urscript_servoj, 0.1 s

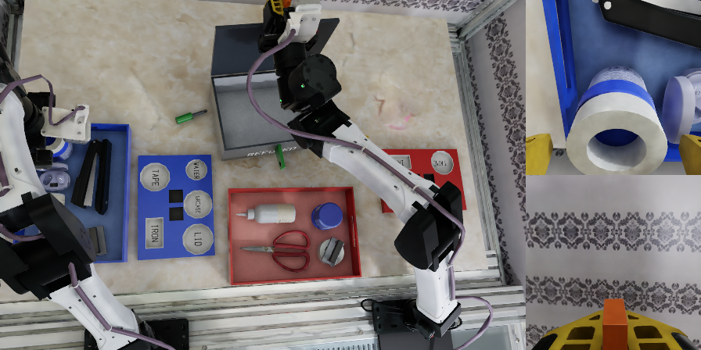R joints 37 137 114 32 30 -5, 589 40 299, 98 12 15, 12 -99 0, 6. L joints 26 127 113 -75 0 112, 401 475 84, 0 1 -100, -100 -1 0, 80. Camera 153 202 860, 20 -19 -96, -5 -98 19
servoj([0.6447, 2.3847, 1.9911, 0.5663, 0.5156, -0.0880]) # right
rq_move(237) # right
servoj([0.4473, 2.2240, 1.9737, -1.3082, 0.0074, 1.9623]) # left
rq_move(36) # left

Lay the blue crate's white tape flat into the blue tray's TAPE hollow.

servoj([0.6238, 2.4545, 2.0878, 0.6465, 0.4711, -0.1282]) # right
rq_move(238) # right
